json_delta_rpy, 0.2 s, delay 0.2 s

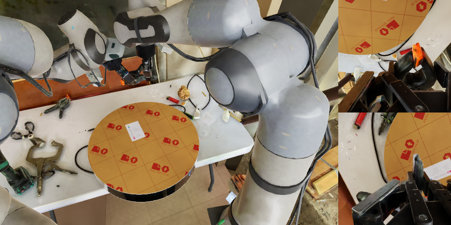R 550 -53 295, 0 -1 -100, -99 15 0, 16. L 553 26 292, 21 -42 -88, 90 43 1, 62. Camera -187 -10 865, 67 -12 -73, -17 -99 0

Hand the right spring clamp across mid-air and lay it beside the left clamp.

{"right": {"position": {"x": -0.1, "y": 0.5, "z": 0.2}, "grip": 0.00}, "left": {"grip": 0.25}}
